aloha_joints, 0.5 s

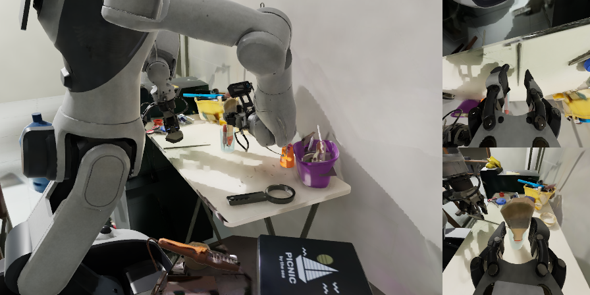R joints -7 -54 -47 -75 -44 -21 -59, 350 -42 146, -3 100 -9, 100 3 6, 47. L joints -3 -76 49 -122 101 -48 -33, 194 89 44, 17 -4 -99, 26 97 0, 28. Camera -223 -1046 536, 43 81 -41, 88 -47 0
[-0.050, -1.323, 0.863, -2.128, 1.761, -0.845, -0.572, 0.23, -0.120, -0.938, -0.816, -1.308, -0.761, -0.365, -1.037, 0.39]

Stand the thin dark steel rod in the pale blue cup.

[-0.050, -1.323, 0.863, -2.128, 1.761, -0.845, -0.572, 0.23, -0.159, -0.964, -0.815, -1.255, -0.769, -0.362, -1.065, 0.23]
